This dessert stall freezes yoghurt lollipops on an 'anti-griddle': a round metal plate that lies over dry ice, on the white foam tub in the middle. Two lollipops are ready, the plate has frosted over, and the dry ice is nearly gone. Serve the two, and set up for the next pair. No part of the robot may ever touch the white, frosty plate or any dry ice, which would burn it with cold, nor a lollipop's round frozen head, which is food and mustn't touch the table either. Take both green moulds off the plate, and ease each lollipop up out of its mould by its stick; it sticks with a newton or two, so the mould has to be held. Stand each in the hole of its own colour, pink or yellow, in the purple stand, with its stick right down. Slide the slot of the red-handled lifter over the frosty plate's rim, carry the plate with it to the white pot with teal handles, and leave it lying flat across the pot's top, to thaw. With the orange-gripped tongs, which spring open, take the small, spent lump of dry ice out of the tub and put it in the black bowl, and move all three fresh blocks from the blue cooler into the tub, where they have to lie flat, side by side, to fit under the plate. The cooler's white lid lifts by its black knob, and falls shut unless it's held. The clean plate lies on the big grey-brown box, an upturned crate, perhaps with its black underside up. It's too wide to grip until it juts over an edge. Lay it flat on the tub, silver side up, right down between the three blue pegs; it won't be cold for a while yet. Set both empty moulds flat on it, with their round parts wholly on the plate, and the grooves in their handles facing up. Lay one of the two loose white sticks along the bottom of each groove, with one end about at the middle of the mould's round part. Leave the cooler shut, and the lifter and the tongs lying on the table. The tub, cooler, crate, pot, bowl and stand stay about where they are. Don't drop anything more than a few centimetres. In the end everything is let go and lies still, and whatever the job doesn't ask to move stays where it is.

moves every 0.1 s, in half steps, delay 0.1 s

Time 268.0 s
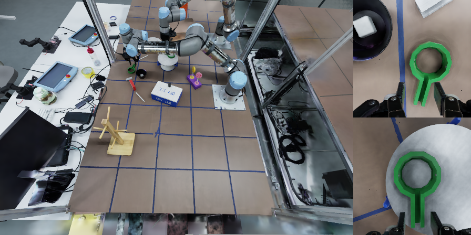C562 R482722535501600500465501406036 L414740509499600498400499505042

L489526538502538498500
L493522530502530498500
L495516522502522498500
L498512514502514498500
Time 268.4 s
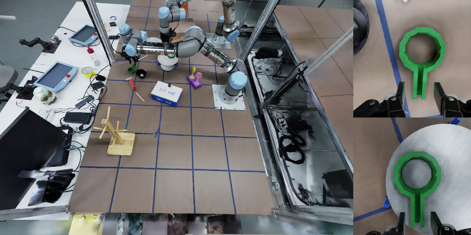C562 R482722535501600500465501406036 L412743514500600499402500522042

L498508508502508498500
L500506504
L500504502
hold
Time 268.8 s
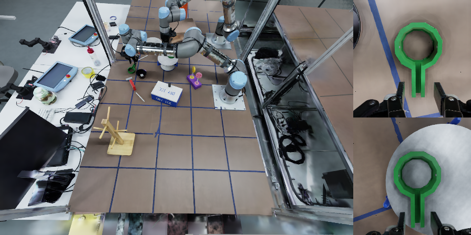C562 R482722535501600500465501406036 L412743515500600500404500526042

hold
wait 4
L500512500
L500524500
L500534502498498502500
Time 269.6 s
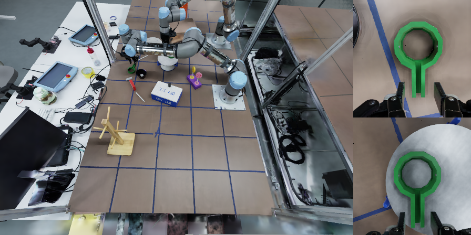C562 R482722535501600500465501406036 L412744515501600500404500527042

L502536502
L502534502
L502532504
L502528504
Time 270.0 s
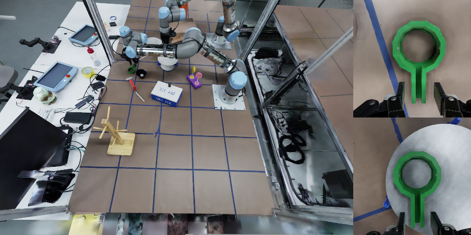C562 R482722535501600500465501406036 L412748515500600500403500526042

L502526502
L502520502
L502514502
L502508502500500500460
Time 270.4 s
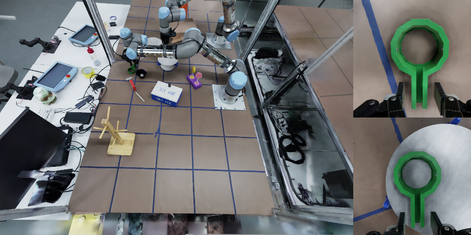C562 R482722535501600500465501406036 L412751515500600500403500526042

L502504502500500498460
L500502502500500498460
hold
L500498500500500500468
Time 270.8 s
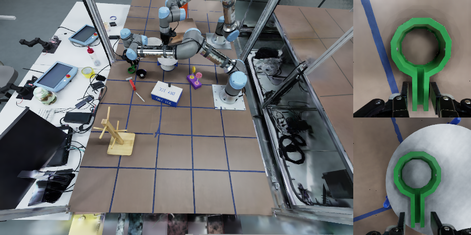C562 R482722535501600500465501406036 L412752516500600500403500526027

L500498500500500500479
L500486500500500500480
L500474500500500500480
L500462500
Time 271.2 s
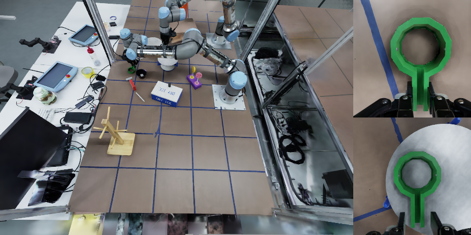C562 R482722535501600500465501406036 L412752516501600500403501526021

L498452500
L498446500
L498444500
L498442500
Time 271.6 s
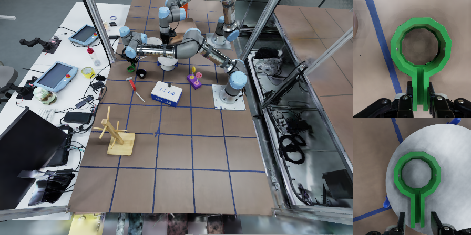C562 R482722535501600500465501406036 L412748516501600499403501526021

L498452500
L498452500
L498452500
L498450500
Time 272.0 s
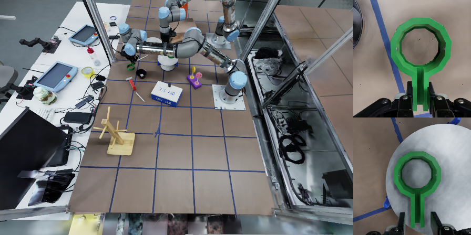C562 R482722535501600500465501406036 L412742516501600499403501526021

L500446500
L500444500
L500444500
L498444500
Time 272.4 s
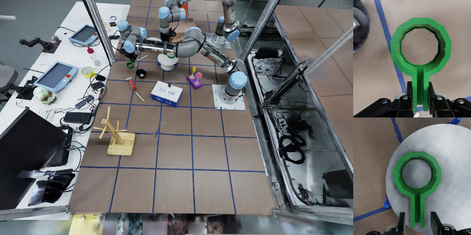C562 R482722535501600500465501406036 L412737516501600499403501526021

L498454500
L498466500
L498478500
L500486500
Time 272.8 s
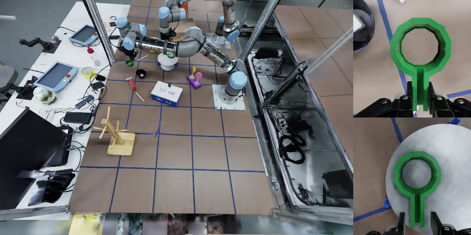C562 R482722535501600500465501406036 L412732516501600500403501526021

L500490500
L500494500
L500494498
hold
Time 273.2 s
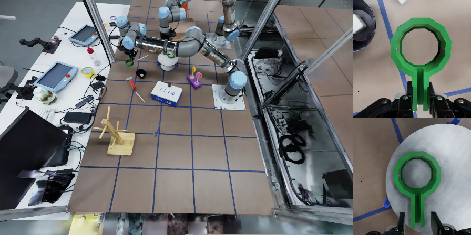C562 R482722535501600500465501406036 L412730516501600500403501526021

hold
hold
hold
hold
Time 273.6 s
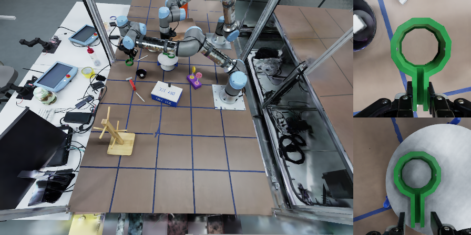C562 R482722535501600500465501406036 L412730516501600500403501526021

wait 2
R485482529500506500500
R451434602500520500500
R420372699500538500500
R426380686500536500500
R426342749500548500500
R450378692500536500500
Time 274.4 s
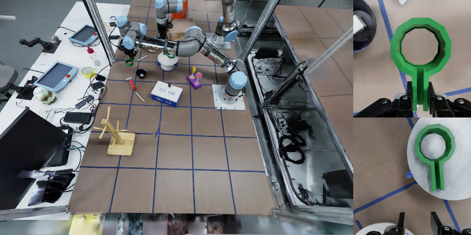C562 R475711552500600500455501411036 L412730516500600500403501526021

R461362717500542500500
R474378691500536500500
R485408647500528500500
R493440596500518500500
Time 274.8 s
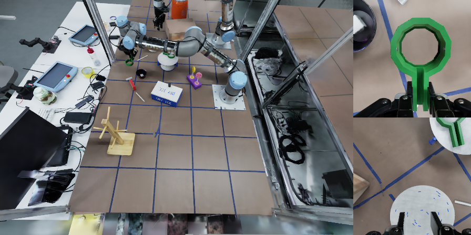C562 R469695577500600500441501419036 L412730516500600500403501526021

R498466554500510500500
R499484528
R500492514
R500496508
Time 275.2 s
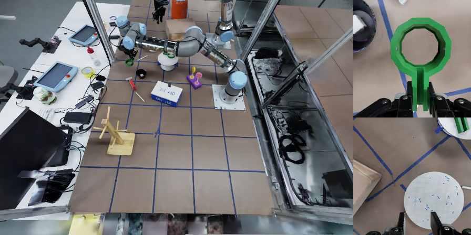C562 R469690585500600500437501423036 L412730516501600500403501526021

R500498504
hold
hold
hold
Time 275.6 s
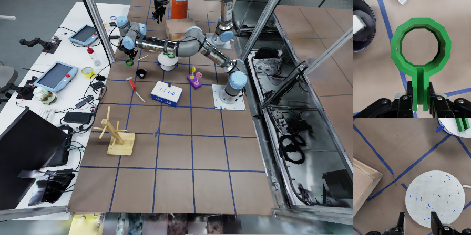C562 R469689586500600500436501423036 L412730516501600500403501526021

hold
L502500502500498500490
L506498502500492500490
L512494504500484500490
L522486507500476502490
L532478509502466502490
L544474511502456502490
